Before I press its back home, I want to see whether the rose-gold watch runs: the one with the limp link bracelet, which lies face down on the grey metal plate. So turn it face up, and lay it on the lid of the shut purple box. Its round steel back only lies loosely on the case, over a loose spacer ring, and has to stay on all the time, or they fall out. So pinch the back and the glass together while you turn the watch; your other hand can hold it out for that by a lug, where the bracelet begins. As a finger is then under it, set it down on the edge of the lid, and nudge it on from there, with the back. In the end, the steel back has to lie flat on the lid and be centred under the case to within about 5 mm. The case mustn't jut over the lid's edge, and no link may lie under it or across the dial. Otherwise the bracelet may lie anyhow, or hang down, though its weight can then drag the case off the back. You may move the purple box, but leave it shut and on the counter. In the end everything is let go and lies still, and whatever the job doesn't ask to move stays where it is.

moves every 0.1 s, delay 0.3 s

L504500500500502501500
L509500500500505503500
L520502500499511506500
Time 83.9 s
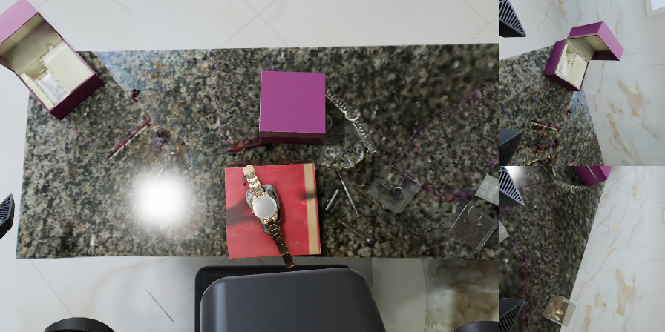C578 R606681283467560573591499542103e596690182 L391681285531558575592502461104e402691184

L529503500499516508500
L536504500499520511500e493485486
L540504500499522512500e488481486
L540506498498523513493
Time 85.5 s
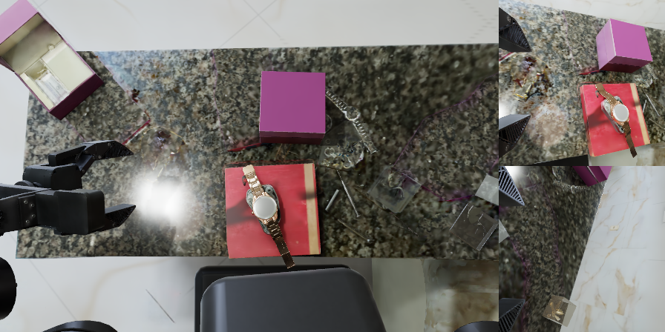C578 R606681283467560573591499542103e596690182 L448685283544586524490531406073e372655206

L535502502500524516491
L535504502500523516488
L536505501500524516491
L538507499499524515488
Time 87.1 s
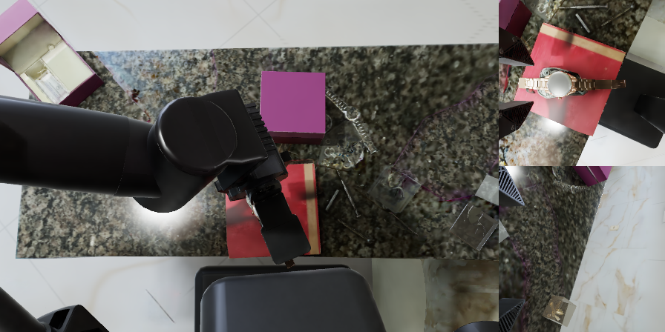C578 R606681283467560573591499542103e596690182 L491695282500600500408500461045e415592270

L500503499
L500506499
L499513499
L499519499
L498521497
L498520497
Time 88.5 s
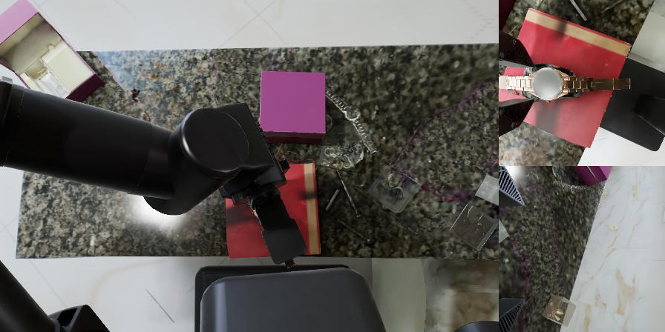C578 R606681283467560573591499542103e596690182 L491709281500600499408500461039e419597276

hold
hold
hold
hold
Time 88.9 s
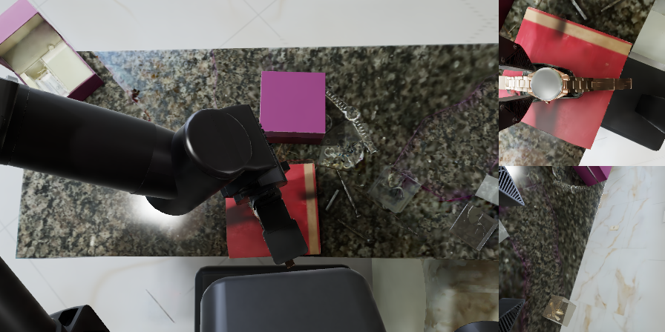C578 R606681283467560573591499542103e596690182 L491709281500600500408500461031e420597276

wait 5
L500500500500500500493
L500500500500500500493
L500500500500500500495
hold
hold
hold
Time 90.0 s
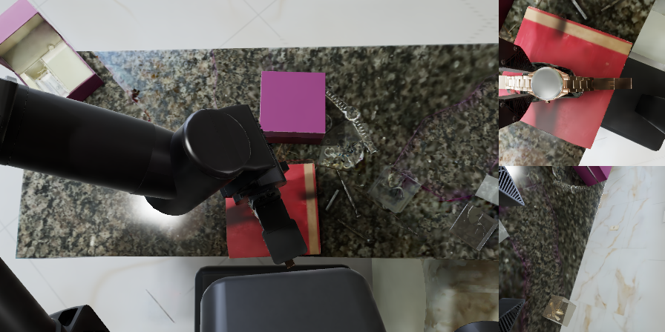C578 R606681283467560573591499542103e596690182 L491709281500600500408500461028e420597276

L500500500500500500489
hold
hold
hold
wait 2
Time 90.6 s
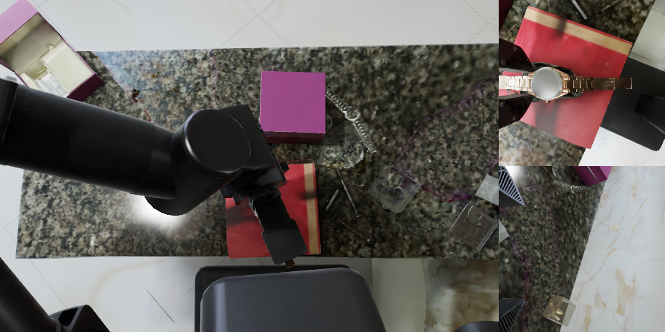C578 R606681283467560573591499542103e596690183 L491709281500600500408500461027e420597276

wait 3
R497500500499499501493 L500499500
R493499500499498503493
R485498501497495506488 L500496500
R479497502495493509491e519487504 L500493500
R471495503493491512488e525483509 L501490500
R468495501491490513492 L501488500
R461495502489489515488 L501486501
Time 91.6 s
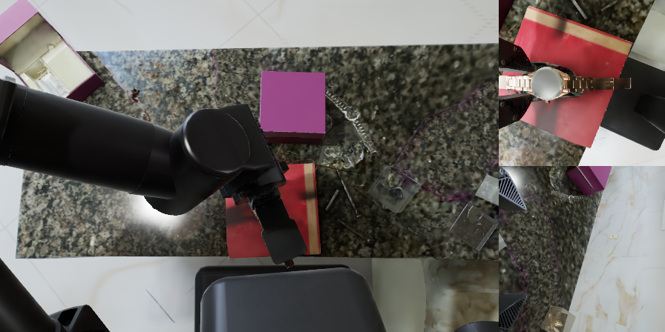C578 R599680284456559568587509548092e600688185 L491708281500600499408500461027e419597275

R456494503488489517491 L500484501
R455494504487490517488 L501481502
R455494502484491517492e534458512 L501478502
R447493500481491520488e532461520 L501477502501503500490
